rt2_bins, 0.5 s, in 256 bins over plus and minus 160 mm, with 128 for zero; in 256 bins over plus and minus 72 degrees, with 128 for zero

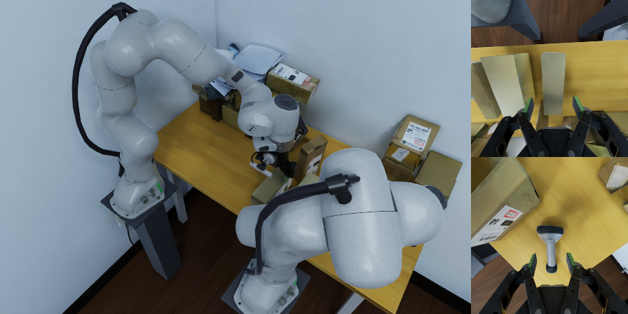R 308 -508 97, 15 19 -97, 78 -62 0, 70. L 264 -124 168, 1 1 -100, 0 100 1, 88. Camera -408 -445 1113, 52 39 -76, 60 -80 0

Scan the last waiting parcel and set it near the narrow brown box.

1 128 128 128 128 128 128 50 128 128 128 128 128 128 0
